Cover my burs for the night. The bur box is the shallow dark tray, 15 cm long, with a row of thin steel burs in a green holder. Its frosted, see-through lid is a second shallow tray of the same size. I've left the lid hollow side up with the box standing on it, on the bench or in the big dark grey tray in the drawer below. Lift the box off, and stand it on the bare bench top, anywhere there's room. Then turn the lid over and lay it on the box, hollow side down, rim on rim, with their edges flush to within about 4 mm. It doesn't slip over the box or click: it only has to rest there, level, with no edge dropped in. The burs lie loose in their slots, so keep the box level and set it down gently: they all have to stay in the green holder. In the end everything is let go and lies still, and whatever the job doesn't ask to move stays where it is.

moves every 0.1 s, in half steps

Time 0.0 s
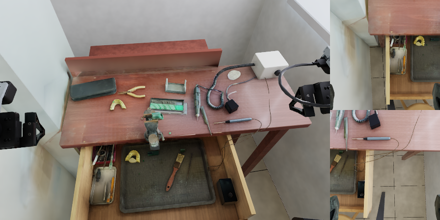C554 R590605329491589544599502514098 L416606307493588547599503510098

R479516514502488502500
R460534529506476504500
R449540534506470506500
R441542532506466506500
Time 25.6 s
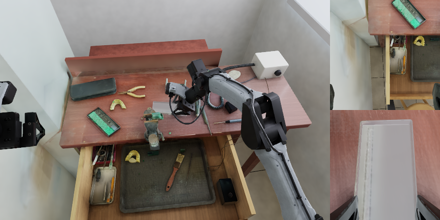C554 R508681384440580503507501600058 L416606307493588547599503510098

R500496504502500500491
R500496502
R498492502
R498486500
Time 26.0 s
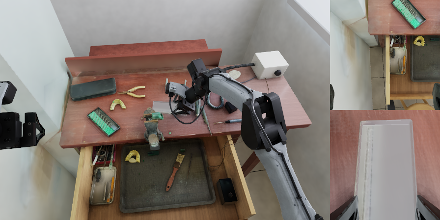C554 R508681384440580503507501600058 L416606307493588547599503510098

R502472500
R506462496
R510446497
R516430499
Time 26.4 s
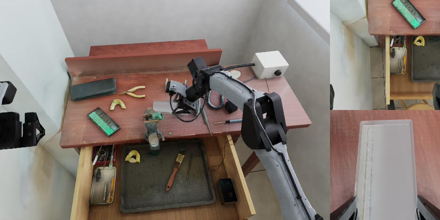C554 R509679383441581502507503600058 L416606307493588547599503510098

R518420501491506509490 L514510507505496484500
R516408503481512517490 L529518514510494469500
R510400499474516526490 L548530522515490455500
R505418484466518529490 L563532521518488447500
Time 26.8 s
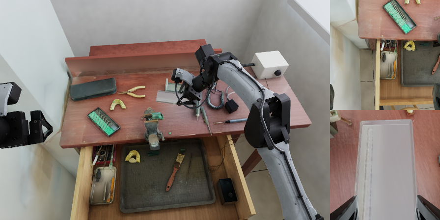C554 R513666385439579501513509599058 L418610310500587550599493511098

R499440460456516529490 L573532520520488443500
R492440447454516529490 L577532520519488441500
R485430439456518531490 L581534520517488441500
R481416428454520531490 L583534518515488439500
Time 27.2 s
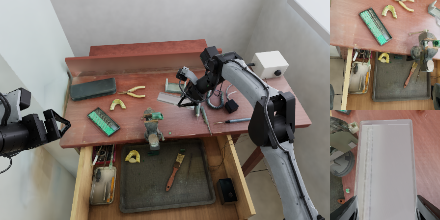C554 R514663377430570488522537590058 L428618316519576562592464515098

R477396428457520533490 L583534516513488439495
R474386426459520535490 L581534514513490437495
R470396421457520535490 L581532512511490437500
R466408415453520533490 L582534508507490436500
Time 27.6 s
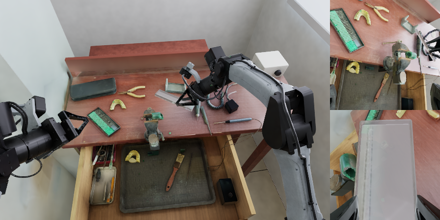C554 R512654371421559487526553581058 L438623322532562572581442514094

R463418411449518532490 L582534506507490436500
R457422404448516530490 L580536506505490436500
R451424400444514530490 L578538504501490436500
R451428400442514530490 L576538504499490438500
